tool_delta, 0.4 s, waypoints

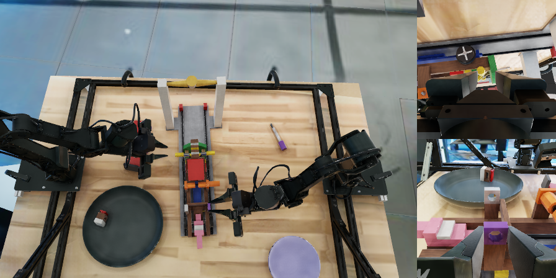R 32 942 190, -97 25 -6, -6 0 100, 20. L -127 953 373, 81 57 11, -5 -12 99, 25. Camera 1037, 2 92 40, 100 -2 0

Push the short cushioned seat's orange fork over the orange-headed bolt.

R500500500500500500480 L521525487504515501511
